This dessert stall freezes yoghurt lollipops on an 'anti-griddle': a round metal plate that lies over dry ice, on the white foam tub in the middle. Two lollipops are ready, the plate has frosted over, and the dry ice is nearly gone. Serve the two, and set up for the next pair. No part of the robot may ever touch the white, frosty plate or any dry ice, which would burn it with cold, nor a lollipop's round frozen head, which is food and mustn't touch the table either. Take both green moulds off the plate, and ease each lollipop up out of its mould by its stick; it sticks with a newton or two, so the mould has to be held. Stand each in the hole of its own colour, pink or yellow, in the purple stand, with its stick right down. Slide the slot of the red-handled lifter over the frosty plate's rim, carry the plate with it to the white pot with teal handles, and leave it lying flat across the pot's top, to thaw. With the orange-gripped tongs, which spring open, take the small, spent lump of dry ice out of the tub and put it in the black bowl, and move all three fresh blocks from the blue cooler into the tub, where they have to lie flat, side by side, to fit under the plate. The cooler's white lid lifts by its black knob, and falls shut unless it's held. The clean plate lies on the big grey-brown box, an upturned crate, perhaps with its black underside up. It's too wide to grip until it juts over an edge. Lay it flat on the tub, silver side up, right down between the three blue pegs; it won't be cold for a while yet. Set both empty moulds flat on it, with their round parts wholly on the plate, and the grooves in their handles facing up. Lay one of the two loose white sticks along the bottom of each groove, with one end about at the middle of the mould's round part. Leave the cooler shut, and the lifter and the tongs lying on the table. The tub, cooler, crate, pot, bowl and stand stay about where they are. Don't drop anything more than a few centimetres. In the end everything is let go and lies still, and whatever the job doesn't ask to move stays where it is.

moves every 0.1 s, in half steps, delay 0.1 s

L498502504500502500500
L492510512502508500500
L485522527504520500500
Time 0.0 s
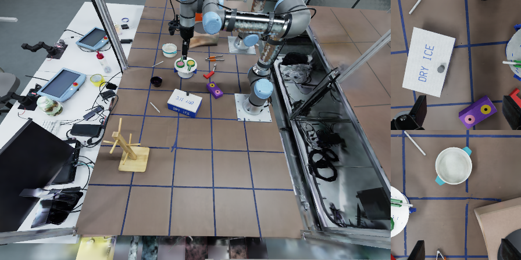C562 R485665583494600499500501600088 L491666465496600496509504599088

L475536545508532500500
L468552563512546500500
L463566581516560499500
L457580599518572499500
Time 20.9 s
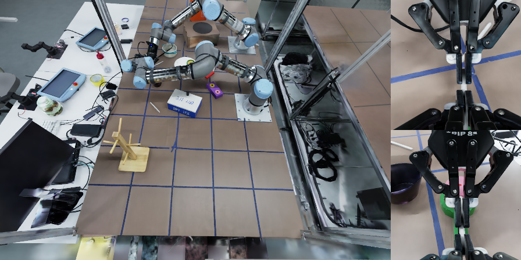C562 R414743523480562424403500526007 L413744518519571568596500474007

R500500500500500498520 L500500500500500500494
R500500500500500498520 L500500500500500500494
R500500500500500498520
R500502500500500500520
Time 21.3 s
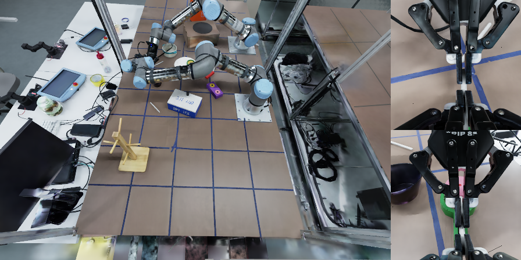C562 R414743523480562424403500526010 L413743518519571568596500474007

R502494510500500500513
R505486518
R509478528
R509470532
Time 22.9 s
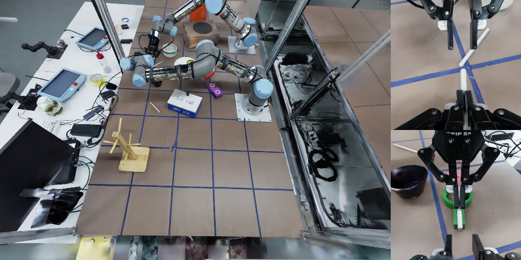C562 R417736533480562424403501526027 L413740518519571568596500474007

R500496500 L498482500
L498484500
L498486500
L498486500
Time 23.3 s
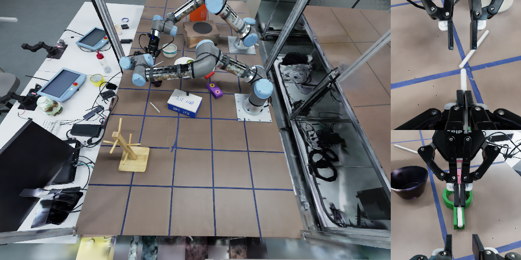C562 R417735533480562424403500526027 L413738518519571568596500474007

L498486500
L498486500
L500484500
L500484500
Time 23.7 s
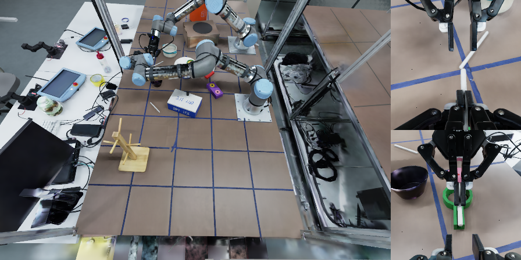C562 R417735533480562424403500526027 L413737518519571568596500474007

L500484500
L500486500
L500486500
L498488500
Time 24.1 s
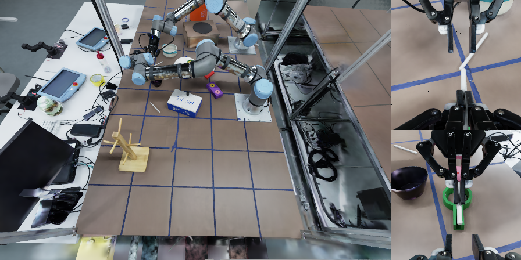C562 R417735533480562424403500526027 L413736518519571568596500474007

L498490500
L498490500
L498492500
L498494500
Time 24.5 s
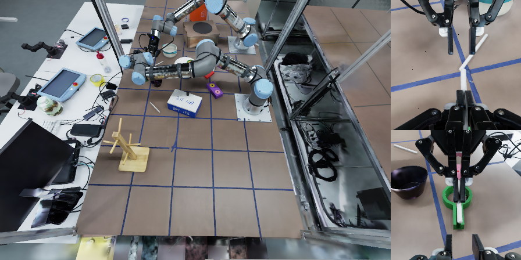C562 R417735533480562424403500526027 L413735518519571568596500474007

L498494500
L500496500
hold
hold
hold
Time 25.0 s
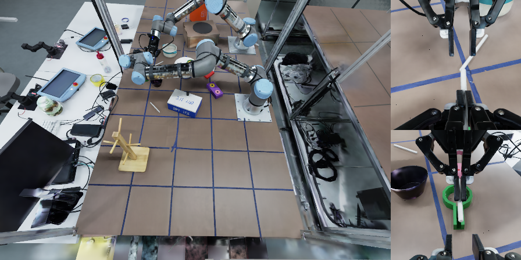C562 R417735533480562424403500526027 L413735518519571568596500473007

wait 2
L500500498
L502496490498496496494
L505490478498490490494
L511482460495482484494
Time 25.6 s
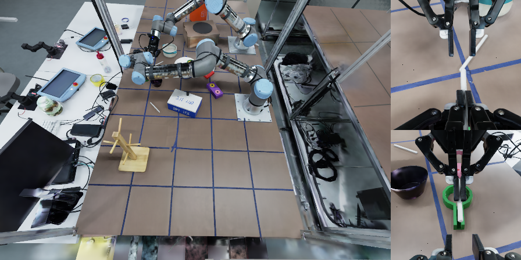C562 R417735533480562424403500526027 L413735518519571568597500474007

L518474443491474476494
L526466427489468470494
L535460411487460464494
L547454396487454458494
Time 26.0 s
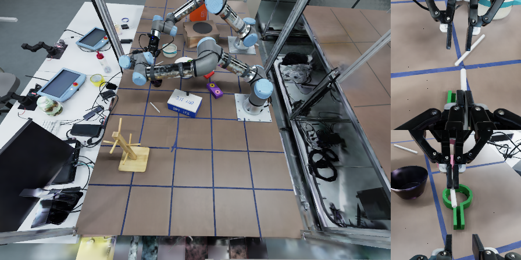C562 R417735533480562424403500526027 L415732512518571568598491483007

L558450384484446452494
L572446376484440446494
L586444369482434443494
L602444365482430439494
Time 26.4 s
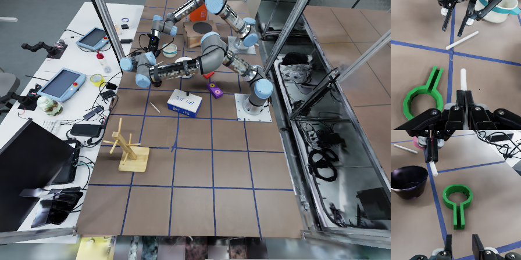C562 R417735533480562424403500526027 L421726499518572567596472505007

L616444362480424435494
L634446364480420431494
L650448367480418427494
L664452375480414425494
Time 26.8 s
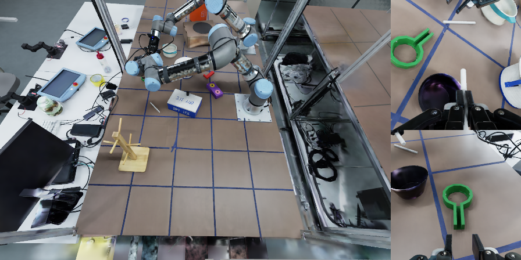C562 R417735533480562424403500526027 L435719482516573567579450536007

L680458382481412423494
L693464392481410421494
L703472403481410421494
L711482417481410419494
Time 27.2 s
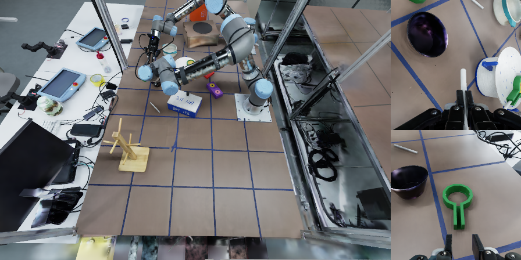C562 R417735533480562424403500526027 L455713468515573567541434563007

L718490433483410418494
L722500447483410418494
L725508463483410418494
L723516477485412420494
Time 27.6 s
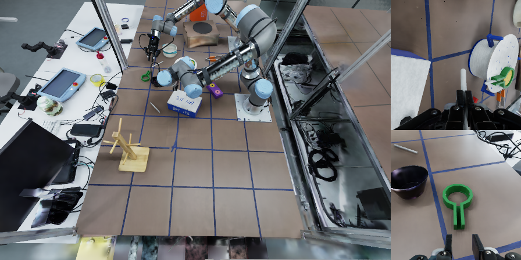C562 R417735533480562424403500526027 L481712459515573567492433574007

L720524491485414422494
L714532503488418424494
L705538515488420426494
L695544524488424430494
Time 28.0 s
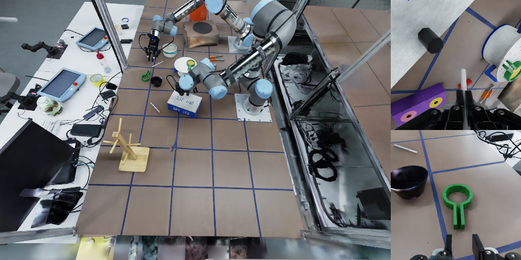C562 R417735533480562424403500526027 L507714457514572568446448566007

L681548532490428432494
L667552537490434438494
L653552541492438442494
L637552542492444446494
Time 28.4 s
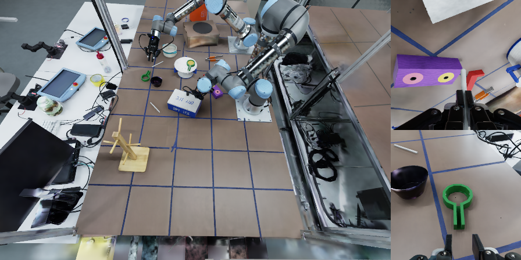C562 R417735533480562424403500526027 L530719460513571569417470547007

L619548540494450452494
L601544539495458458494
L583538533497464466494
L565532528497472472494
